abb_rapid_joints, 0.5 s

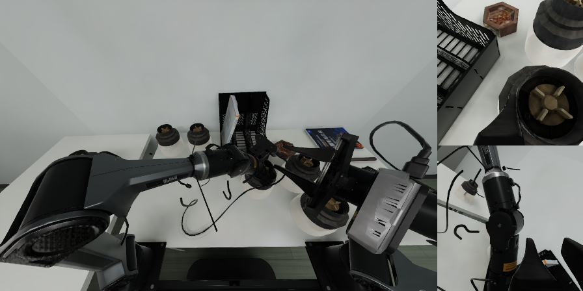R joints 58 34 -30 -28 1 -18, 144 -80 348, 54 84 -1, 60 -38 71, 36. L joints -59 100 -71 5 21 -3, 254 -110 141, 35 -57 -74, -86 -51 -2, 75. Camera 1 40 539, 68 3 -73, 0 -100 -3
T_ROB_R: MoveAbsJ [57.8,33.7,-30.1,-27.8,0.5,-18.0], vmax, fine, tool0;
T_ROB_R: g_MoveTo 35.6;
T_ROB_L: MoveAbsJ [-59.3,100.1,-70.9,4.7,21.3,-2.8], vmax, fine, tool0;
T_ROB_L: g_MoveTo 74.8;

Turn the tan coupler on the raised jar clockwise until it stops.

T_ROB_R: MoveAbsJ [58.2,33.8,-30.4,7.6,0.3,17.3], vmax, fine, tool0;
T_ROB_R: g_MoveTo 36.0;
T_ROB_L: MoveAbsJ [-49.1,87.8,-75.1,-19.0,39.5,3.8], vmax, fine, tool0;
T_ROB_L: g_MoveTo 57.5;
